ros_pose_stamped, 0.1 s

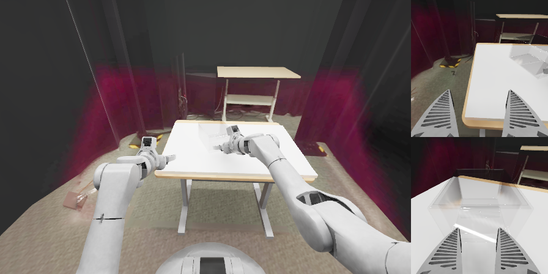R 647 -62 36, 76 31 -58, 37 -93 -1, 80. L 496 236 82, 84 0 -55, 1 -100 0, 119. Base. Camera -116 26 597, 84 0 -55, 0 -100 0
right_pose: {position: {x: 0.6472, y: -0.0624, z: 0.0364}, orientation: {x: -0.873, y: -0.166, z: -0.450, w: 0.091}}
right_gripper: {position: 0.0802}
left_pose: {position: {x: 0.4962, y: 0.2365, z: 0.0824}, orientation: {x: -0.880, y: -0.003, z: -0.475, w: 0.001}}
left_gripper: {position: 0.1192}
base: {forward: 0.0000, left: 0.0000, turn_left: 0.000}

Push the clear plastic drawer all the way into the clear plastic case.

right_pose: {position: {x: 0.6493, y: -0.0615, z: 0.0362}, orientation: {x: -0.873, y: -0.167, z: -0.450, w: 0.091}}
right_gripper: {position: 0.0794}
left_pose: {position: {x: 0.4962, y: 0.2365, z: 0.0824}, orientation: {x: -0.880, y: -0.002, z: -0.475, w: 0.002}}
base: {forward: -0.0003, left: 0.0000, turn_left: 0.000}
